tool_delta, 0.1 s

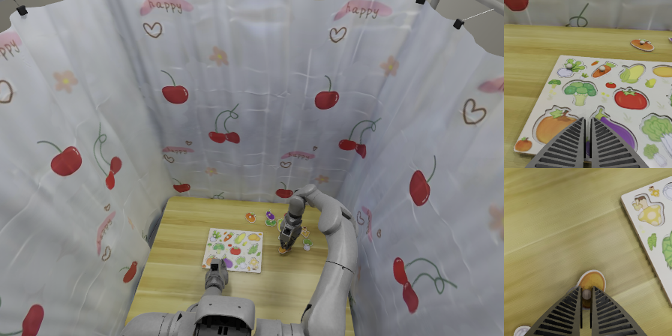R 177 1225 553, -10 97 -20, -89 1 46, 12. L -154 1250 485, -1 66 75, 100 0 2, 7. Camera 1277, 0 74 67, 100 0 0

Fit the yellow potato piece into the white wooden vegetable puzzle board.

R508533503498500510488 L493498491500500500493
